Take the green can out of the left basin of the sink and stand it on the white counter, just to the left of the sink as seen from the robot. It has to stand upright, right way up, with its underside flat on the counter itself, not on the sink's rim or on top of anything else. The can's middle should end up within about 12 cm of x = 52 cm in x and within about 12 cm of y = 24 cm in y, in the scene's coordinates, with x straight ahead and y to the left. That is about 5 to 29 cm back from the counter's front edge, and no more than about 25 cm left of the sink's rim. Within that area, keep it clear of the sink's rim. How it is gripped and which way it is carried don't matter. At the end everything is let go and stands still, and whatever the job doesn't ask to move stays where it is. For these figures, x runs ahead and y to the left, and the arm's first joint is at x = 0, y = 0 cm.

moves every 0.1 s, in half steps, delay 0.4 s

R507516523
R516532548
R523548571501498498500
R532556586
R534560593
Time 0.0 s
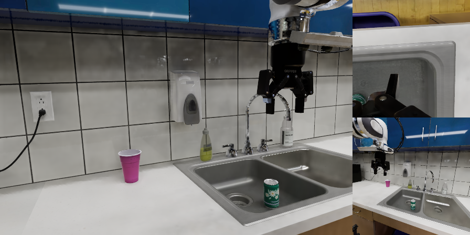C508 R569521389497600496406496467088e615438282

R528544575
R527542576
R529542580
R531546587504496498500
R529540573
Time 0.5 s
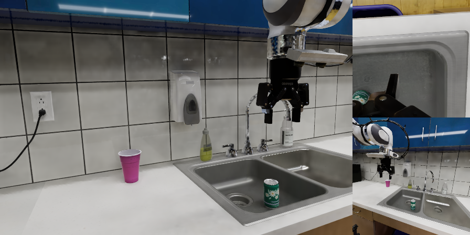C508 R572530400497600496406496467088e612436291

R530544576
R530544579502496497500
R533548589502496497500
R529540573
R530544576
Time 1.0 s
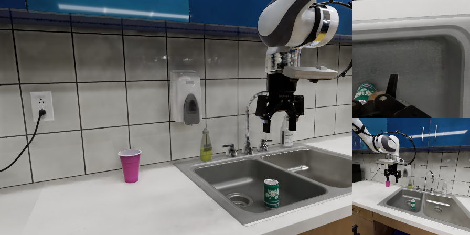C508 R576538411497600496406496467088e608434304

R529546580
R531550587504496498500
R526540574
R527544576
R524544580
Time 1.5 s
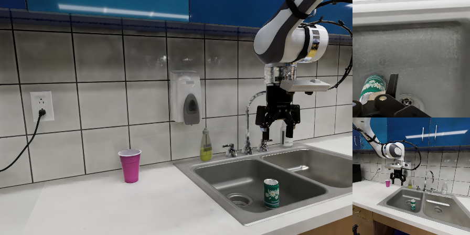C508 R580546423498600497406497466088e604435317

R525548588
R521542574502498501500
R521546577
R521550580
R522552586503498502500
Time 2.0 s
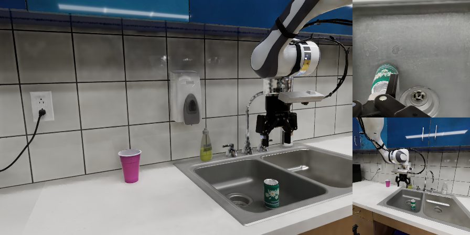C508 R585555436500600498406499465088e601437330

R519544573
R520550572
R521554574503498502500
R521562580
R518552568
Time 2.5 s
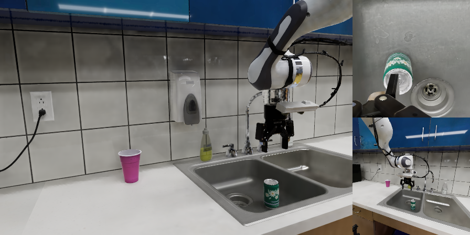C508 R589563448500600498406500465088e598443343

R517560563502498501500
R515562559
R511562557
R511558551
R508544542
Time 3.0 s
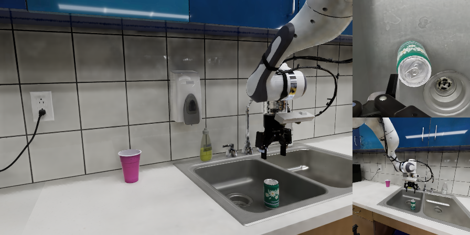C508 R593573458501600498406500465088e596450354

R504538534
R500530526505498504500
R497528520505498504500
R498524516504498505500
R497522513
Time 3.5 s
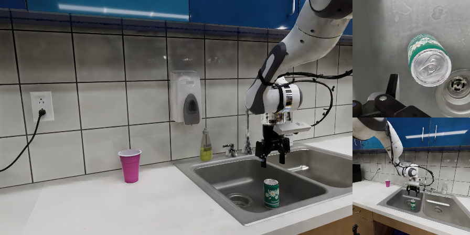C508 R595584464502600498406501465088e595457363

R497518513
R497518513
R497518513
R496514512
R496508512
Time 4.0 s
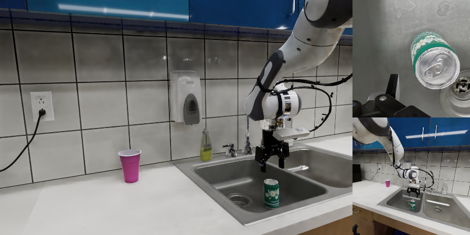C508 R595588466502600498407501464088e595460366

R496504512
R495500509
R495498509
R497498508
R497500508
